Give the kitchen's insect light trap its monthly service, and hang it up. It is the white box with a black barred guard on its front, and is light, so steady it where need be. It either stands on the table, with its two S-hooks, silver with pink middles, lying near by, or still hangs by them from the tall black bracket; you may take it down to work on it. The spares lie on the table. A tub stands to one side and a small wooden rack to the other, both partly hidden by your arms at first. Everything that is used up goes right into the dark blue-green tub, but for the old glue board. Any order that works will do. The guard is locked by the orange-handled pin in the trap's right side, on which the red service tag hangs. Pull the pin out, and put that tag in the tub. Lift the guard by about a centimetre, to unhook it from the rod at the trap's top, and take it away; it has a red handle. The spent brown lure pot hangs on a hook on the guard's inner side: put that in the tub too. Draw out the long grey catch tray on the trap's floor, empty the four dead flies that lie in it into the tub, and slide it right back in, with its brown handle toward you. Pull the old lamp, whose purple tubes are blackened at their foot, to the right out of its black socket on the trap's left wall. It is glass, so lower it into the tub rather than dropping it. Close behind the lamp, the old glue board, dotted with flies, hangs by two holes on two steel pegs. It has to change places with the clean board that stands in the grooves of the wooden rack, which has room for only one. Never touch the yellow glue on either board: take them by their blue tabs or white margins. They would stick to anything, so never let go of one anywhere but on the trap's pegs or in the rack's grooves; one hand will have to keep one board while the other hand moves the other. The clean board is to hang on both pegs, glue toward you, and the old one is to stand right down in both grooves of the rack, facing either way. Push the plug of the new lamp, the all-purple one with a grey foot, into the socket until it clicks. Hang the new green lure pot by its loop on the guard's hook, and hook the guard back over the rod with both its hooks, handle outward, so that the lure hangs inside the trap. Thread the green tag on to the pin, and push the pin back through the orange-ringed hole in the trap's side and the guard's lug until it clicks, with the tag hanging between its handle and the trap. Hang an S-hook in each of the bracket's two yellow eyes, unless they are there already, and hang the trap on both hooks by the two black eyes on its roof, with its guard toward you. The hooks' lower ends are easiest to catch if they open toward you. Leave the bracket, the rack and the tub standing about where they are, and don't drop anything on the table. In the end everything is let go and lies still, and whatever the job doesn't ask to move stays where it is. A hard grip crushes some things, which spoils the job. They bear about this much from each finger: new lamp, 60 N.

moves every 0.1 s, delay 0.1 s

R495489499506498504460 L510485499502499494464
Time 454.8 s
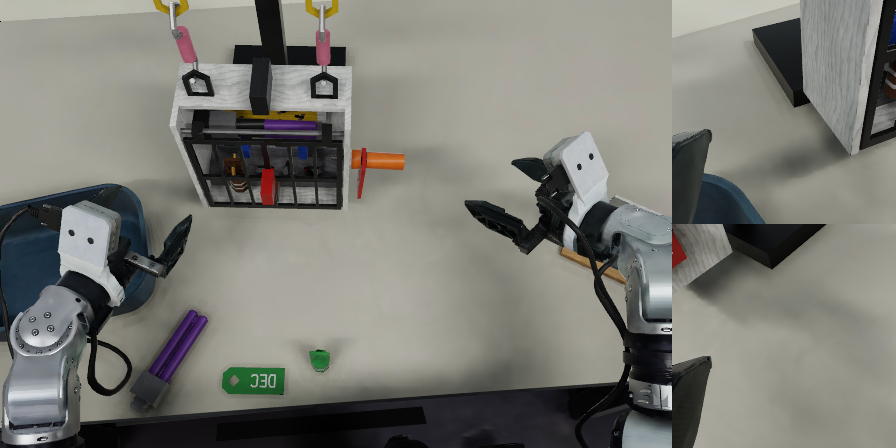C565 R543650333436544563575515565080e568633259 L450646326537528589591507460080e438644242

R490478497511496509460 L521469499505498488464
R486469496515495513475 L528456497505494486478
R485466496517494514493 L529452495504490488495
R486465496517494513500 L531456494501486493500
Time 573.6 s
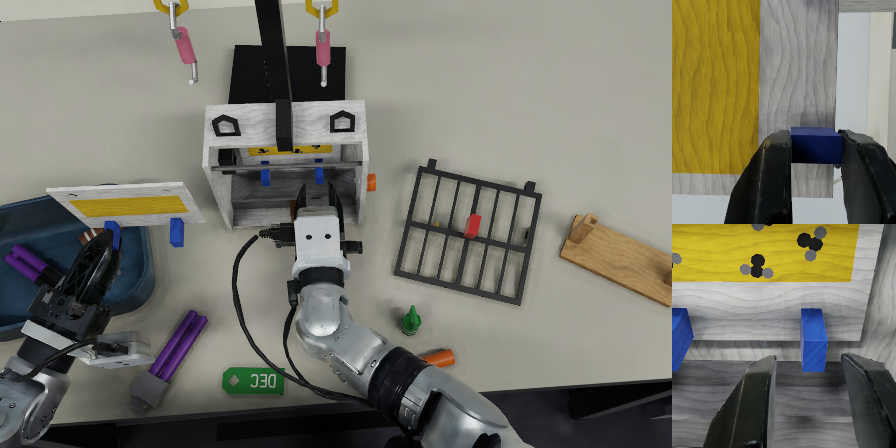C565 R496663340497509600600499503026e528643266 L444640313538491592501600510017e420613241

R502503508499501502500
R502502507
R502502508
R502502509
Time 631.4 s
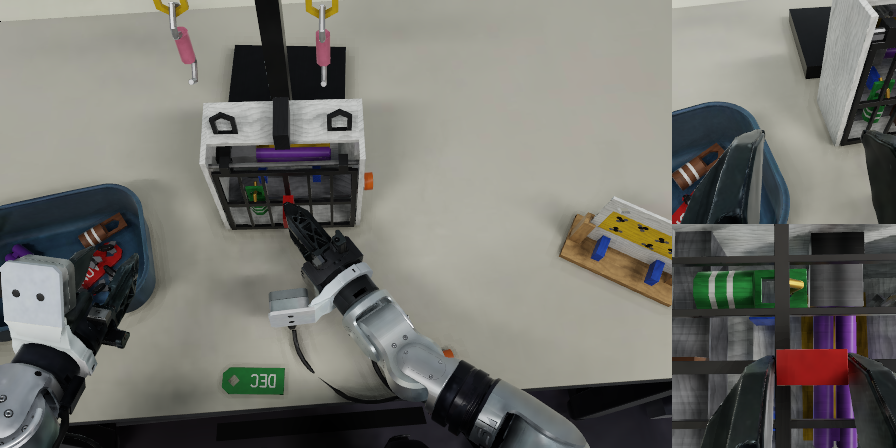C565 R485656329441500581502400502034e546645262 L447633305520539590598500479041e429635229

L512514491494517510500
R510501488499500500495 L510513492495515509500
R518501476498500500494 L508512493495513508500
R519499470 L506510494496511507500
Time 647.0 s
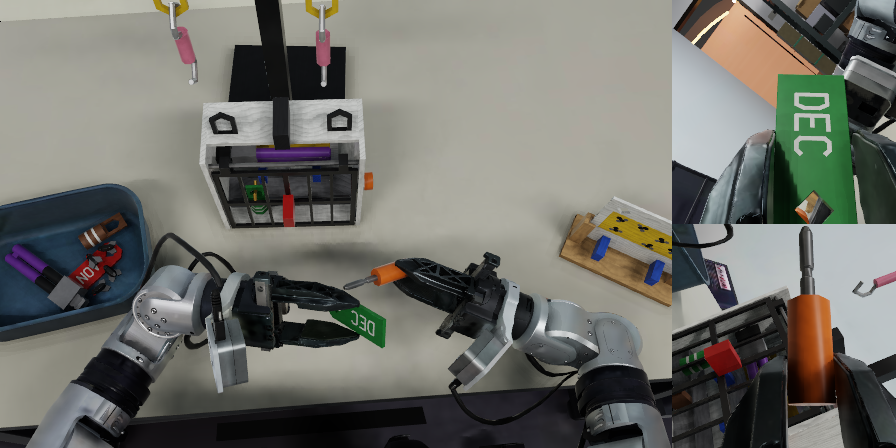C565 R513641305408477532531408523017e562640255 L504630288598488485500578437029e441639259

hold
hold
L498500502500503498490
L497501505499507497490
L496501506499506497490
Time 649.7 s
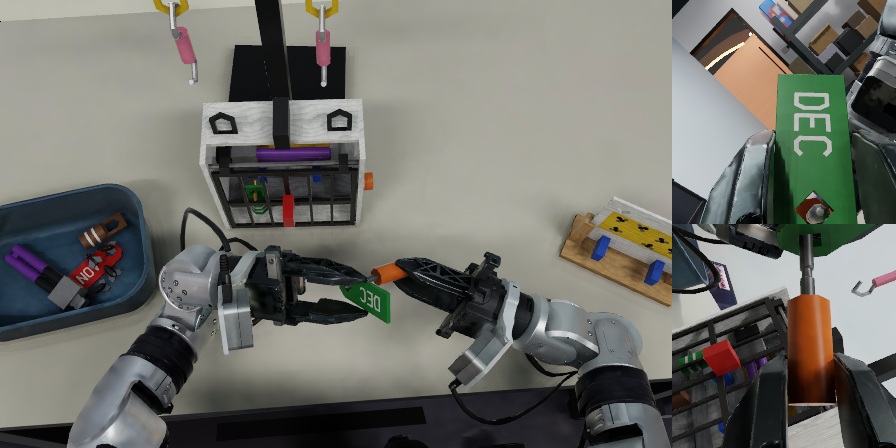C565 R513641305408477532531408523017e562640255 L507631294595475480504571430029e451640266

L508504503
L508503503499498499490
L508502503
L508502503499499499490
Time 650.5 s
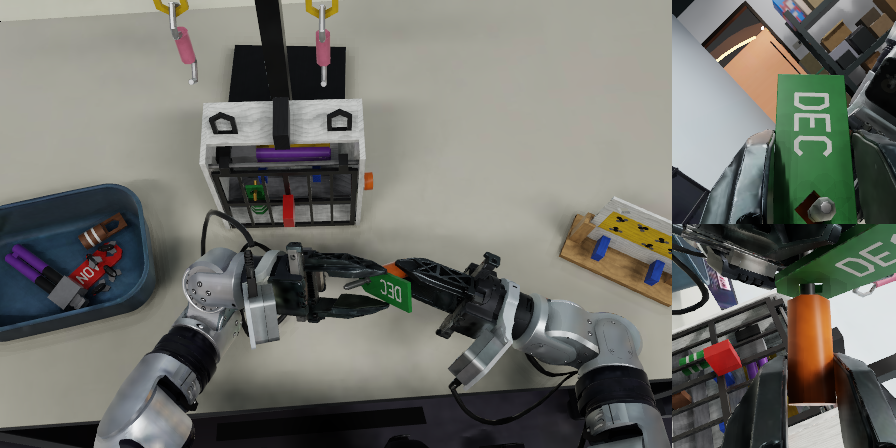C565 R513641305408477532531408523017e562640255 L511633296595473484508569428029e456641267

L502500498
L502499498
L502499498
hold
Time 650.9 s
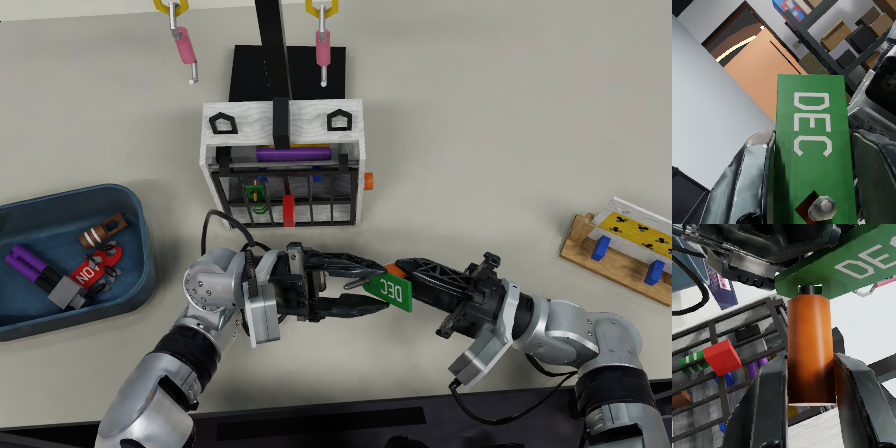C565 R513641305408477532531408523017e562640255 L511633297595473484508569428029e456641267

hold
hold
hold
hold
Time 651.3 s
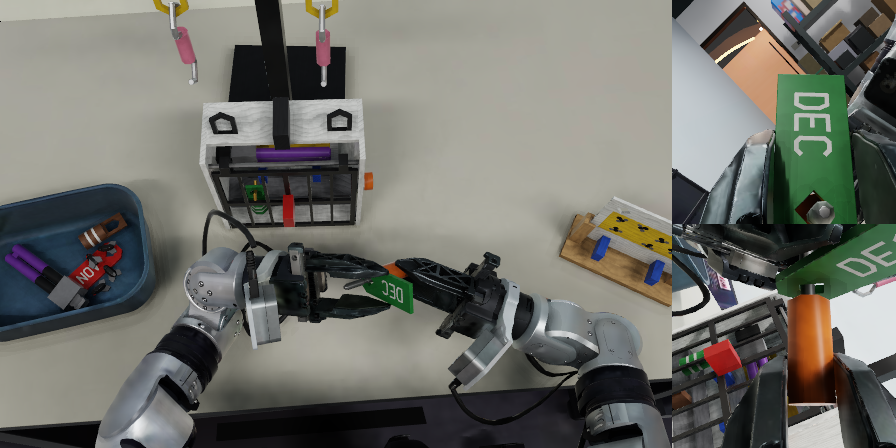C565 R513641305408477532531408523017e562640255 L511633296595473484508569428029e457641267

L500500500500500500516
L500500500500500500516
L486504504498498499513
L472508507497497499500
L469508510496496498500
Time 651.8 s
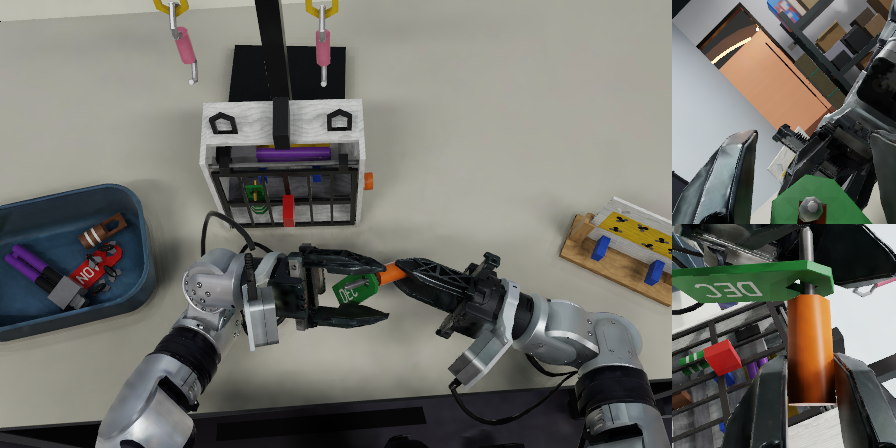C565 R513641305408477532531408523017e563640255 L510634296595473483507569428043e456641267

Re505496500 L480504508498496499500
Re505496500 L491502504
R506507509499505494490 L497502501
R513511519498511489490 L498502501
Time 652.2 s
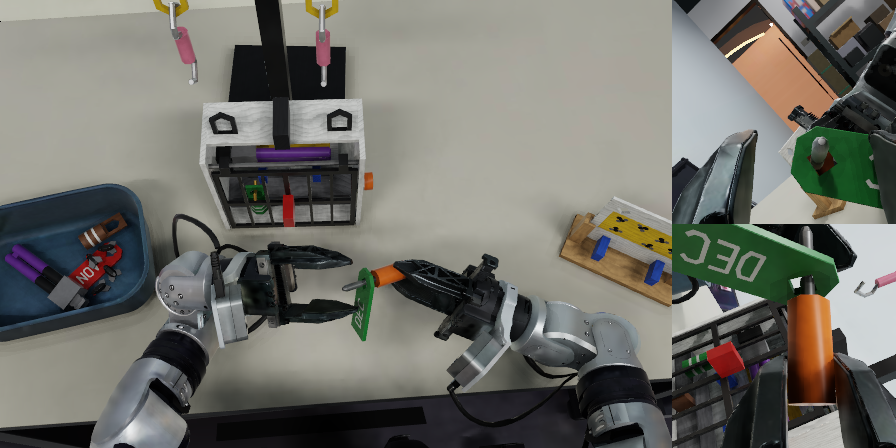C565 R513642305408477533531408523017e563639255 L503635298595471487511568427043e455641266

R518515525497515485490 L497502504494494499500
R519516527497516485490 L497502507489488497500
R519516528497516485490 L499502506487486497500
R520516528497516484490 L501501506487486497500
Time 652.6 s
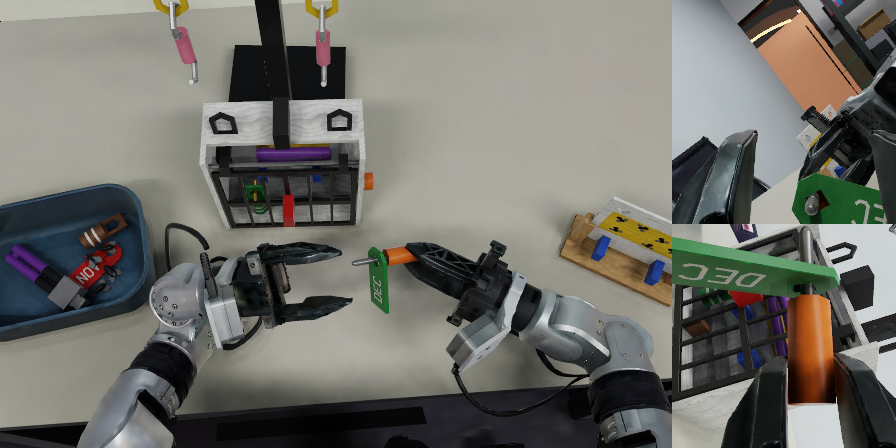C565 R518647313412494547520405523017e565638253 L501635301594467501522560423043e451642263

R520516529497516484490 L500500507487485498500
R520515531497516484490 L500499508488484498500
R513510536498512488490 L499497509489483498500
R505505540500508492490 L497495511490482498500
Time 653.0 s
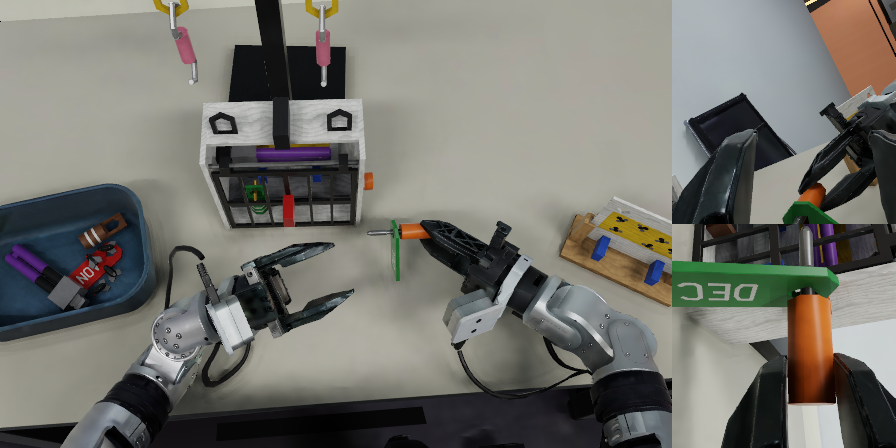C565 R523653323422511562507404525017e566638254 L501636303590465525540545420043e444643256

R501505526500504496490 L496495512490481498500
R502507509499502497490 L495494512491480498500
R502503501 L494494513491480498500
L493494514492480499500
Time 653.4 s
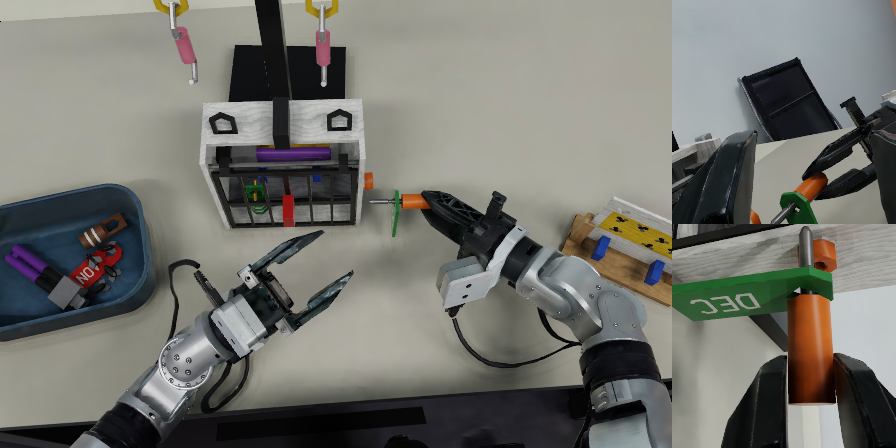C565 R524655331426515566503403526017e563637259 L499635307580467550559532426043e441644249

L492494514492480499500
L491494514491480499500
L490494515491479498500
L490495516491479498500
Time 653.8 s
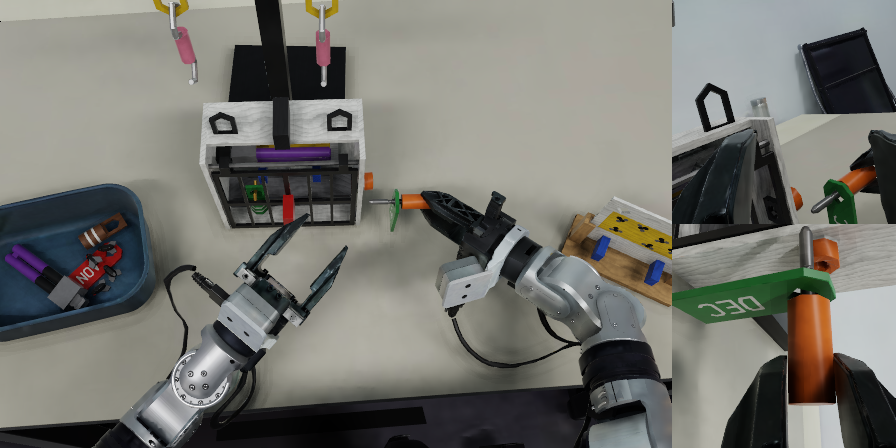C565 R524655331426516566503403526017e563637259 L496633312564472572577522440043e440645245

L490495516491479498500
L489496516491480499500
L489496517490480499500
L489496518490480499500
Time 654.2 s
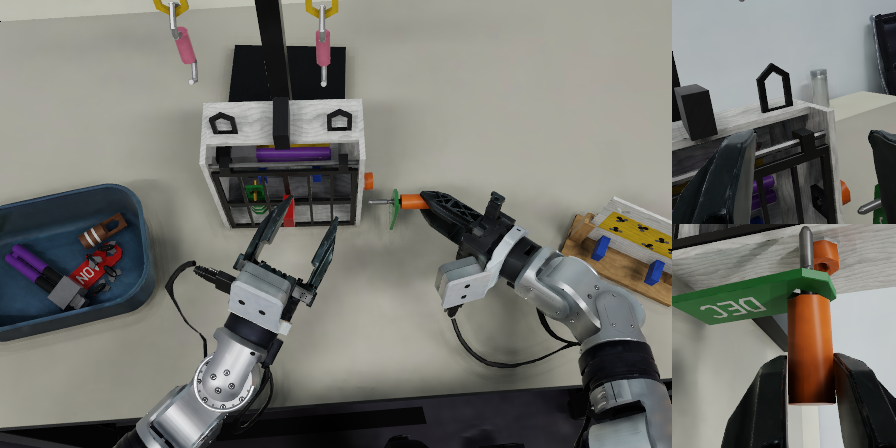C565 R524655331426515566503403525017e563637259 L493632318543480588590514459043e443647245

L488497519489480498500
L487499519488481498500
L488501518488482498500
L489502516489484498500
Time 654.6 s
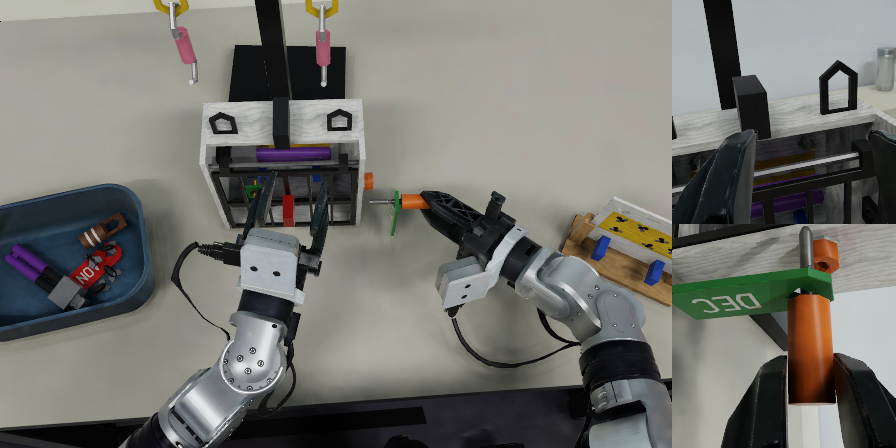C565 R524655331426515566502403525017e563637259 L489630324521490597598507480043e450648250

L491502513490487499500
L493503508494492500500
L494503506495494501500
L495502506495494500500
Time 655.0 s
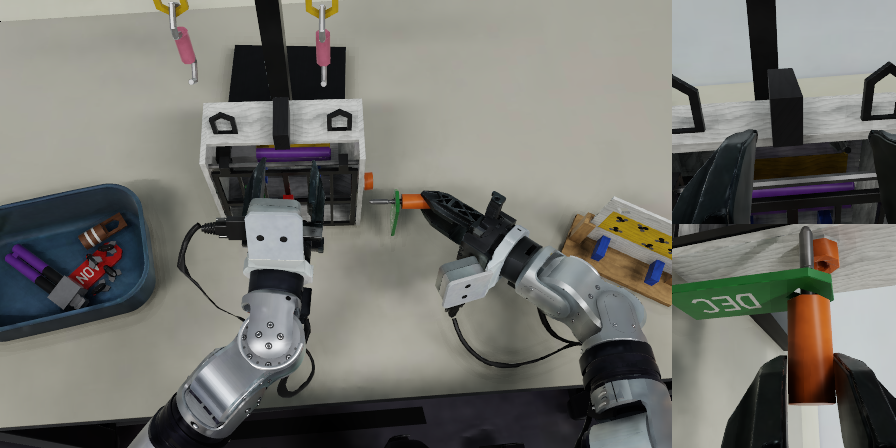C565 R524655331426516566502403525017e563637259 L487630328507499600600504493043e456649255

L496500508495494499500
L496501508494493499500
L495502508494493499500
L496502506496495500500
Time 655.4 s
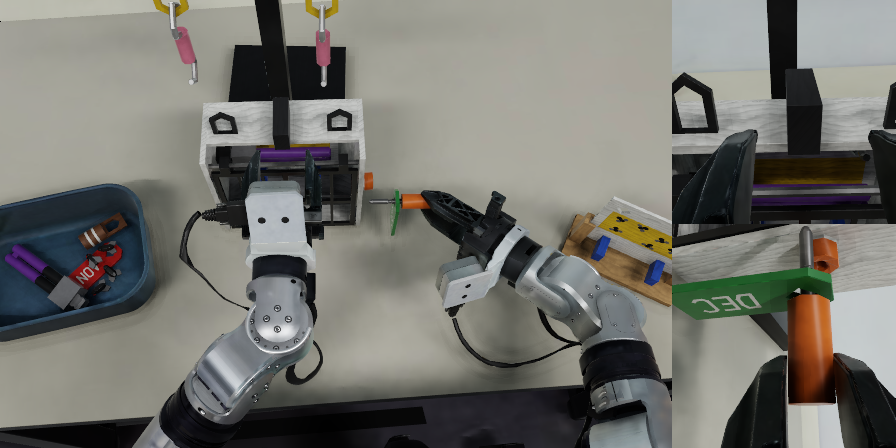C565 R524655331426516566502403525017e563637259 L485629331499505600600502501043e459648258

L497502503498497500500
hold
hold
hold
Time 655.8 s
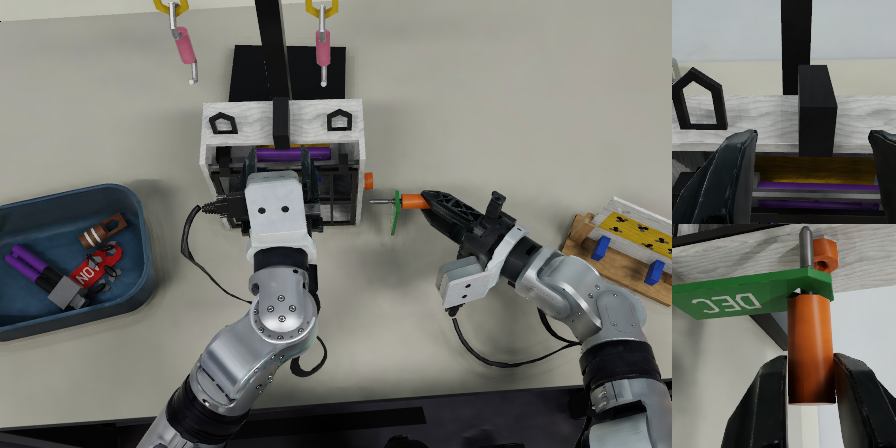C565 R524655331426516566502403525017e563637259 L484630332495508600600502505043e461647259

hold
L502500508500501500500
L502501515500501499500
L501502518
L501503515499501498500
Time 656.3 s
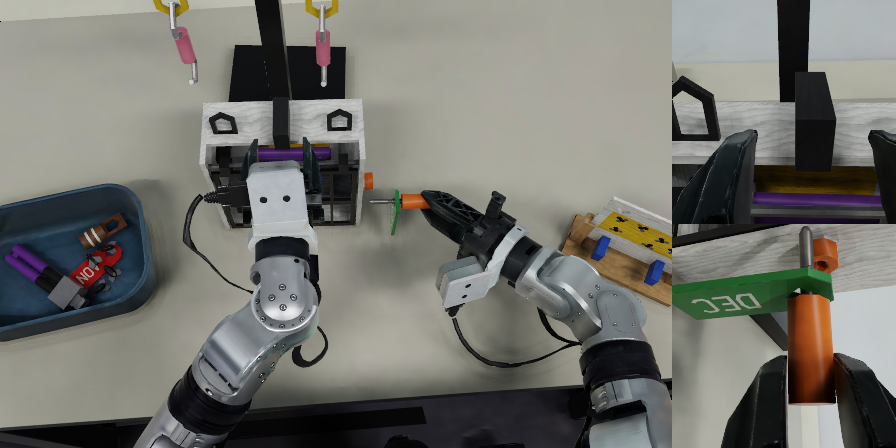C565 R524655331426516566502403525017e563637259 L485630335496508600600502504043e461647261

L500502511
L500501509
L501500508
L501500509
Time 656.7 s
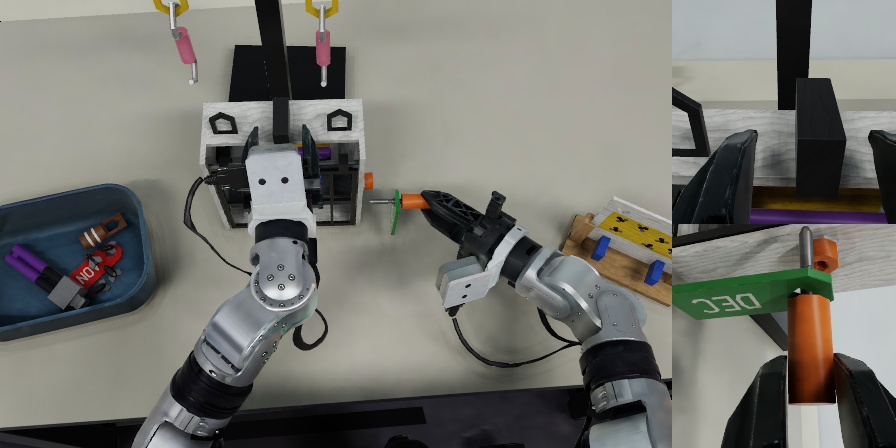C565 R524655331426516566502403525017e563637259 L485631339496509600600501504043e462645263

L501500509
L500500506
L500499502
L500498500501501499460
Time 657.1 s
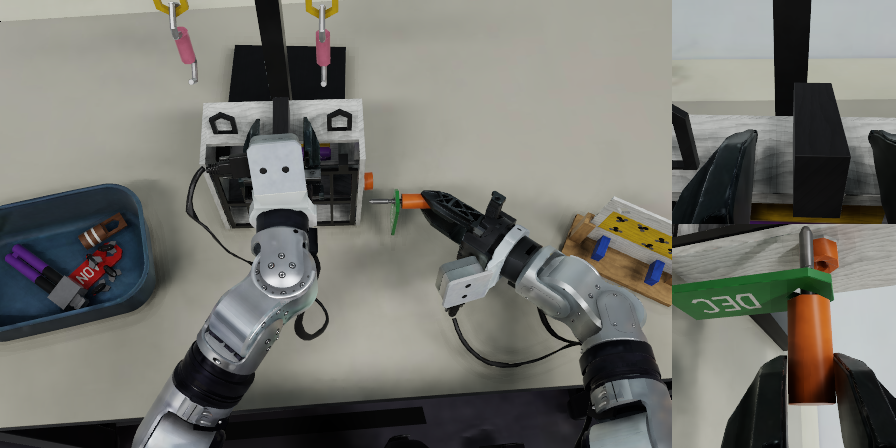C565 R524655331426516566502403525017e563637259 L485632342496510599600500503043e462644264

L501497500501501499460
L501497500501500499471
L500498500501500500485
L500498500501500500485
